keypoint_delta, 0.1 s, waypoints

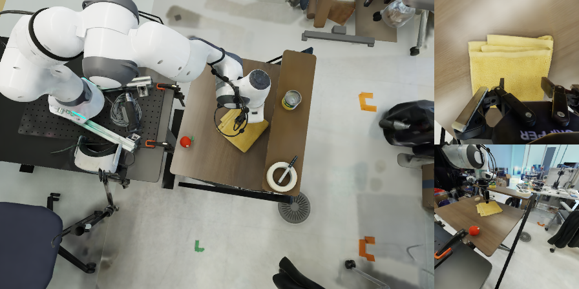R 126 1055 368, -2 100 0, 64 1 77, 71. Camera 1119, 0 98 22, 100 0 0

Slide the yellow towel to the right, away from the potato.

R494514497505501505504499494
